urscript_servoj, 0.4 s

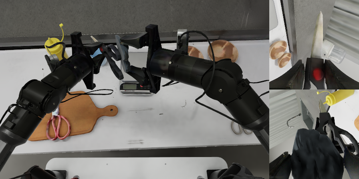R joints 38 76 -88 29 42 83, 275 17 419, 46 81 -36, -50 -9 -86, 74. L joints -28 69 -66 -2 25 -110, 338 99 345, 79 -44 -42, 51 10 85, 27. Camera -3 -4 863, 39 1 -92, -1 -100 -1
servoj([0.6626, 1.3334, -1.5326, 0.5088, 0.7288, 1.4460]) # right
rq_move(66) # right
servoj([-0.4912, 1.1958, -1.1492, -0.0306, 0.4418, -1.9120]) # left
rq_move(185) # left

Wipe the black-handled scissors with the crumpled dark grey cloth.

servoj([0.7147, 1.3578, -1.4130, 0.4711, 0.8154, 1.6263]) # right
rq_move(171) # right
servoj([-0.4896, 1.1954, -1.1455, -0.0416, 0.4415, -1.9173]) # left
rq_move(255) # left
